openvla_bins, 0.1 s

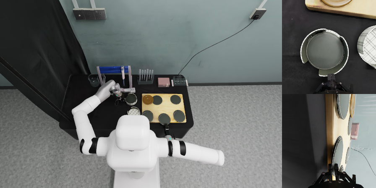R 217 275 1341, -2 -58 81, 2 -81 -58, 7. L -158 60 1437, 25 43 87, 18 86 -48, 0. Camera 1329, 2 -49 -87

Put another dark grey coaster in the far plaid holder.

128 128 128 128 128 128 0 128 128 128 128 128 128 0
